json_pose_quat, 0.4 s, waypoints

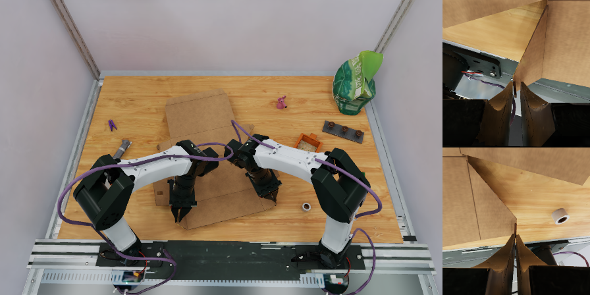R 171 -140 60, 0 -32 -95, 38 -88 30, 4. L 101 159 68, -25 26 -93, 6 -96 -28, 8. Camera -162 10 956, 50 2 -87, 1 -100 -1
{"right": {"position": [0.171, -0.140, 0.060], "rotation": [0.160, 0.968, 0.192, -0.033], "gripper": 0.004}, "left": {"position": [0.101, 0.159, 0.068], "rotation": [0.136, -0.982, -0.049, 0.120], "gripper": 0.008}}

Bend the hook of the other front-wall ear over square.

{"right": {"position": [0.181, -0.142, 0.068], "rotation": [0.181, 0.965, 0.190, -0.014], "gripper": 0.014}, "left": {"position": [0.111, 0.165, 0.064], "rotation": [0.165, -0.981, -0.033, 0.097], "gripper": 0.002}}
